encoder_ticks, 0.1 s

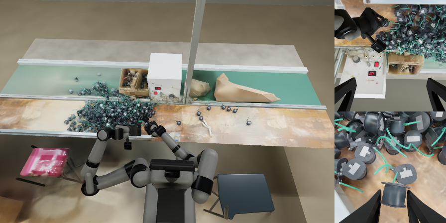R joints 0 -10 -47 -96 -8 62 -5, 435 210 52, 44 51 -74, 76 -65 0, 32. L joints 49 80 111 -138 23 -67 -92, 278 257 347, 56 0 -83, -2 100 -1, 89. Camera -178 6 1326, 51 4 -86, 6 -100 -1
2046,1935,1512,960,1960,2754,1994,32,2601,2953,3315,473,2305,1281,1005,89

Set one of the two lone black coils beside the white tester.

2038,1936,1509,927,1967,2790,1996,26,2601,2953,3315,473,2305,1281,1005,89
